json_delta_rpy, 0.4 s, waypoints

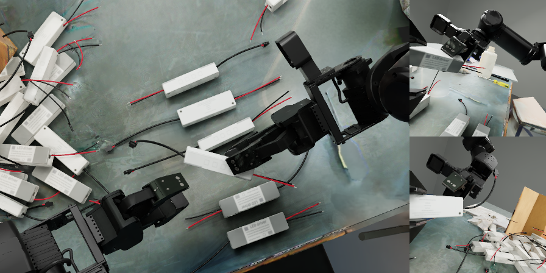R 324 -54 165, -12 98 -17, 37 -11 -92, 31. L 310 41 165, 15 -97 -21, -30 16 -94, 53. Camera 221 35 975, 19 -7 -98, -35 -94 0

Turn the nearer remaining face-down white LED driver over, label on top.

{"right": {"position": {"x": 0.0, "y": 0.0, "z": -2.0}, "rotation": {"roll": 4.7, "pitch": 12.8, "yaw": -5.3}, "grip": 0.00}, "left": {"position": {"x": 24.1, "y": -15.4, "z": -2.0}, "rotation": {"roll": -5.8, "pitch": -10.3, "yaw": -5.6}, "grip": 0.51}}
